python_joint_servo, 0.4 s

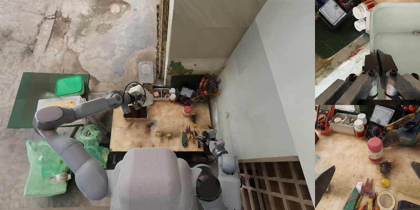R joints -123 69 70 136 28 -28 -30, 295 -320 260, 78 25 -58, 29 -96 -2, 101. L joints -38 -45 102 -99 25 -8 5, 542 46 238, 39 -62 -68, 0 74 -67, 3. Camera 60 -19 1337, 35 -1 -94, -2 -100 0
right.servo_j([-2.149, 1.199, 1.228, 2.379, 0.495, -0.484, -0.528])
right.gripper.move(0.101)
left.servo_j([-0.662, -0.778, 1.783, -1.728, 0.443, -0.135, 0.089])
left.gripper.move(0.003)

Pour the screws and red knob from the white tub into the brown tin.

left.servo_j([-0.600, -0.670, 1.851, -1.808, 0.742, 0.013, -0.135])
left.gripper.move(0.000)
